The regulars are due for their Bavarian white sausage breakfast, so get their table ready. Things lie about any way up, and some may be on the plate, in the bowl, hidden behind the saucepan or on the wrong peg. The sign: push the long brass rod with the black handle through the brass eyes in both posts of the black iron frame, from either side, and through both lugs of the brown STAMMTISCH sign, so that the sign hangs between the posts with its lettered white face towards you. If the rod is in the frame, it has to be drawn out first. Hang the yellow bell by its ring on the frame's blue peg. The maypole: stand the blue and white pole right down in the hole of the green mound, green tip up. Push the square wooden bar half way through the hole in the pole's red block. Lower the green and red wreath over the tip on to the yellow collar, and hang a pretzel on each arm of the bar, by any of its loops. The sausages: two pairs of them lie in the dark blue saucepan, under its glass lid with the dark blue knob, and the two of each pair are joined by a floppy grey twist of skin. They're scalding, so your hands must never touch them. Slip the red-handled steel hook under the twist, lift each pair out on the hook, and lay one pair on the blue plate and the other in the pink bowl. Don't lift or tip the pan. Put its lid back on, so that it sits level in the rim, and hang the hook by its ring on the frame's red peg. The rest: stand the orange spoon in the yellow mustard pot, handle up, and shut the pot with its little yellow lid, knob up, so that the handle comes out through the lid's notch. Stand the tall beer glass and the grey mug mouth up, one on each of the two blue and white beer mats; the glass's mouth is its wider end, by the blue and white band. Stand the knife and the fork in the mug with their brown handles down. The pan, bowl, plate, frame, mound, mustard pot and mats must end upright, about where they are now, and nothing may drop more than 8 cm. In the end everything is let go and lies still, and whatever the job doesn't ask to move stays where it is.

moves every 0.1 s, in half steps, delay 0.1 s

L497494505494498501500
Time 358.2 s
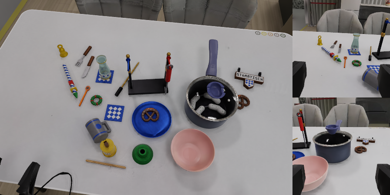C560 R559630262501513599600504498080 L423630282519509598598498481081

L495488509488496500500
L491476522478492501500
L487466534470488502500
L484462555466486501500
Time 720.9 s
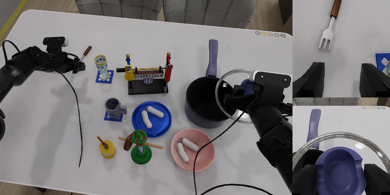C560 R569624330515554583598499483050 L433664378527581552596481480038

R452498543491498495490 L477460552529516518500
R448496544491496495490 L477460552529514518500
R450498542491496495490 L479458550529514518500
R464498532491496495490 L482456543526510514500
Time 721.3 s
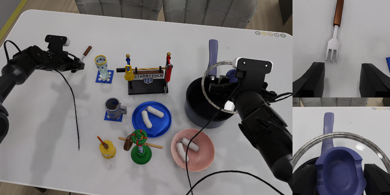C560 R559623338513557581599500484050 L431666383527580554594490469038

R474500526493496495490 L483454539524508513500
R479500521495496495490 L485452537522504509500
R486498516497498492490 L487450532521502507500
R495506509497498492490 L488450528519500505500
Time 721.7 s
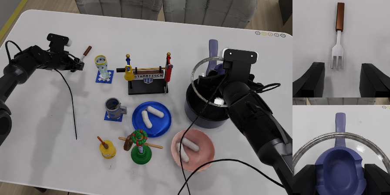C560 R553623343510559580599502486050 L431667385526579556593496462038

R503512504499498492490 L488450528519498505500
R505514503499498492490 L488448528519498503500
R506516501499498492490 L488448526519498503500
R506516501499498492490 L490446526519498503500
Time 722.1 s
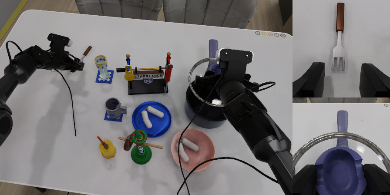C560 R552625343510561579599501486050 L430668386526579556592497461038

R506516501501498492490 L489446524519496503500
R504512501501498492490 L489446524519496503500
R504510501501498492490 L491450520514496502500
R504508501501498492490 L494460513510498501500
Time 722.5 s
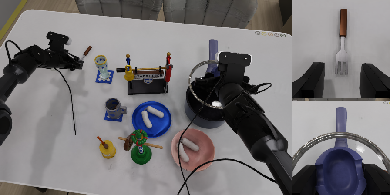C560 R552628343511561579599500485050 L430665387525577559592499461038

R504504501501496494490 L497476508506500501500
R504504499499496492490 L497488505
R502502500499496492490 L498496502
R506502499499498492490
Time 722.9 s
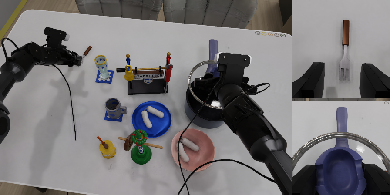C560 R552628343511560579599501486050 L429662389525575562592501462038

R506502499499498492490
R506500499499498494490
R504502499
R504502499
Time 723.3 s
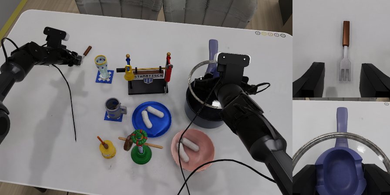C560 R552628343511560579599499487050 L429661389525574562592501462038

R504502499
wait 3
R501502494498502502490
R498504488495502505490
R497506480491504509490
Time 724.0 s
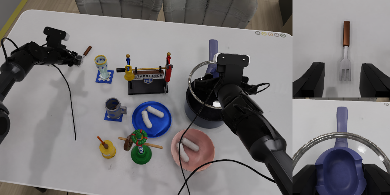C560 R552629343511561579599498487050 L429661389525574562592501462038

R496508474488504514490
R497512480492504511490
R498514488497502507490
R499508496
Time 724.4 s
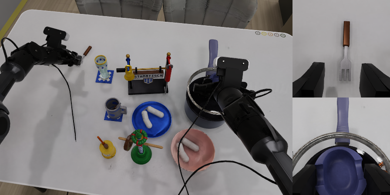C560 R552633340509566574599501486050 L429661389525574562592501462038

R500506498
R498506502
R496506503
R496508503503502504490
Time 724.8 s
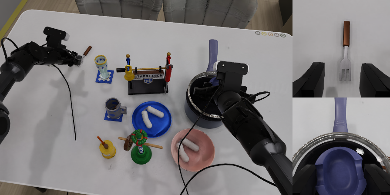C560 R552635339510567574599501485050 L429661389525574562592501462038

R498510502
R498512502
R496512503
R496510503
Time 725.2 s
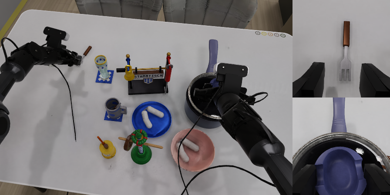C560 R553637339511567574599501484050 L429661389525574562592501462038

R496506503
R496502503
R496502503
hold
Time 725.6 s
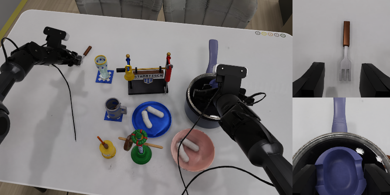C560 R553637339511566574599501485050 L429661389525574562592501462038

hold
hold
hold
hold
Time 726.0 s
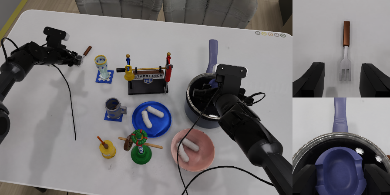C560 R552638339510566574599502484050 L429661389525574562592501462038

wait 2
R502510498
R501518496496500499490
R502516498
R502516498
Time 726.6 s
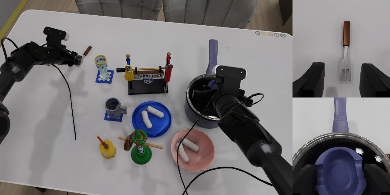C560 R552639339510567574599502484050 L429661389525574562592501462038

R504516497
R504518497498502498490
R504516497
R502518498
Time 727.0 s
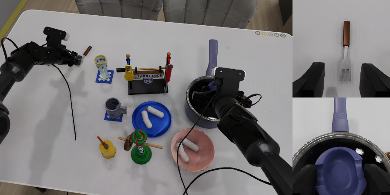C560 R553641339510567574599502484050 L429661389525574562592501462038

R500516498500500500490
R498516498
R498512498
R500508498
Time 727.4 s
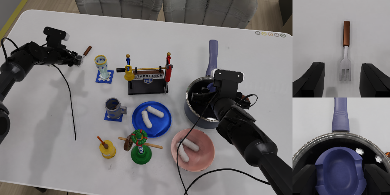C560 R552643339510566574599502485050 L429661389525574562592501462038

R502504498
R504504497
R503506495
R503506495
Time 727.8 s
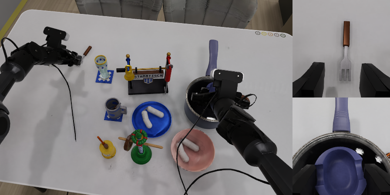C560 R552643339509566574599502485050 L429661389525574562592501462038

R501506496
R504504497
R504504497
R504504497
R502504498
R502504498
R502502498
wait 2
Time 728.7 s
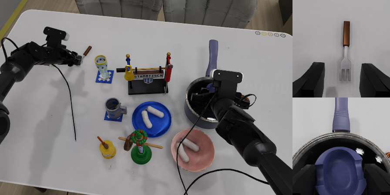C560 R552643339510566574599502485050 L429661389525574562592501462038

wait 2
R502502500500502500516 L505524493494500499500
R502502500500502500516 L508546489488502498500
R502502500500500502513 L513560504490502498500
L517566520492500499500
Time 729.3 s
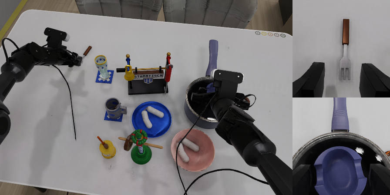C560 R552643339510566574599503483064 L429664389525575561592500461038

L515550518
R498490488 L514534514
R497482476 L516522510
R497482478 L515516508500502498500
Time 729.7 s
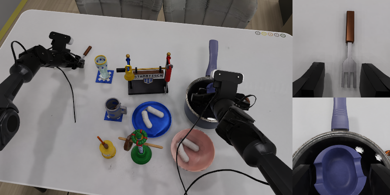C560 R552643338510567574599502484065 L429671392524577559593500462038

R497480480 L514512502
R495482481 L514510498
R495484481 L512506498
R495486481 L512506500
